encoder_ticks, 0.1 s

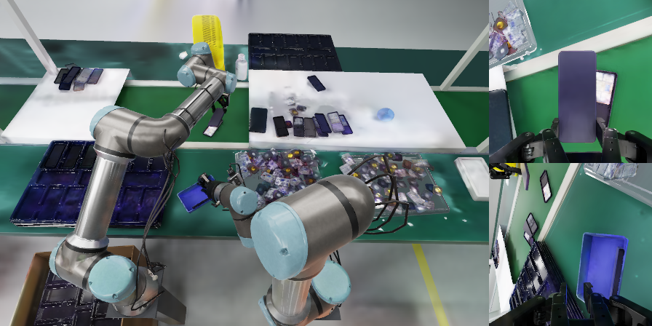R joints 118 -79 145 -203 -78 -101, 349 101 133, 52 52 -67, -48 -48 -74, 26. L joints 68 -37 46 -98 -104 -7, 784 62 105, -12 -21 -97, 23 95 -23, 52. Camera -161 -42 1039, 57 -2 -82, 1 -100 3
3395,1153,3697,-262,1163,899,26,2817,1631,2574,936,867,1965,52

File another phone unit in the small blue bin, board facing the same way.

3395,1153,3697,-262,1163,899,26,2823,1633,2566,945,849,1989,35
